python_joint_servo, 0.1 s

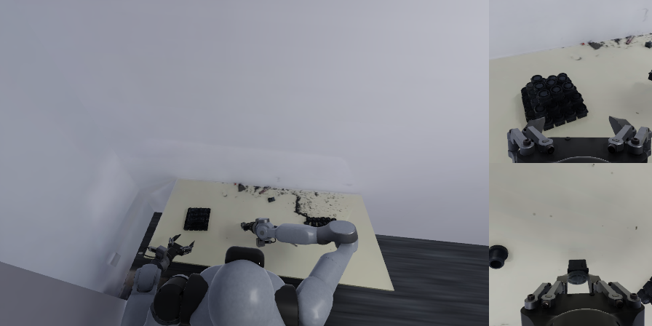R joints 18 54 -82 111 -60 7 -44, 454 14 63, 41 39 -82, -40 89 22, 28. L joints 121 -70 -70 -137 -27 29 29, 300 319 163, 78 -24 -57, -30 -96 0, 90. Camera -71 4 1266, 65 4 -76, 9 -99 3
right.servo_j([0.311, 0.934, -1.439, 1.935, -1.053, 0.117, -0.773])
right.gripper.move(0.028)
left.servo_j([2.106, -1.217, -1.230, -2.388, -0.467, 0.508, 0.504])
left.gripper.move(0.090)

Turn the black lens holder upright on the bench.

right.servo_j([0.307, 0.911, -1.509, 1.985, -1.249, 0.071, -0.751])
right.gripper.move(0.021)
